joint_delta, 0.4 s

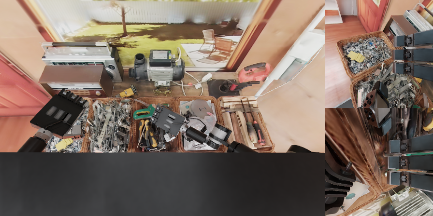R joints 103 -76 -123 -55 -23 -29 0, 376 -21 34, 41 -23 -88, -87 -40 -30, 17, tips -113 -70 127, -92 -90 121, -68 -108 122, -47 -128 116. L joints -71 -33 -13 135 -94 88 -68, 281 348 255, -5 38 -92, 94 34 9, 41, tips -112 65 131, -107 111 130, -84 131 131, -61 150 124. Torso joints 109. Base. Head 0 63. Camera 42 0 864, 45 -1 -89, 0 -100 1

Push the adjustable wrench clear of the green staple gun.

R502496503515501490495499t500500500i500499500r500499500 L500500500500500500500499t500500500i500500500r500500500 B500500500
